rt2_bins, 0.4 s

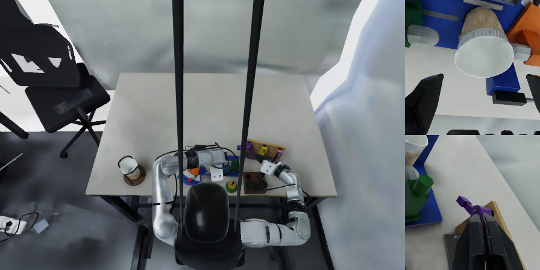R 330 -203 146, 70 68 -24, 63 -42 65, 0. L 313 -9 134, 39 9 -92, -19 98 1, 81. Camera -117 3 1061, 51 3 -86, 3 -100 -2

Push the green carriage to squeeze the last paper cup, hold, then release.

0 128 124 132 129 117 123 255 128 128 128 128 128 128 3
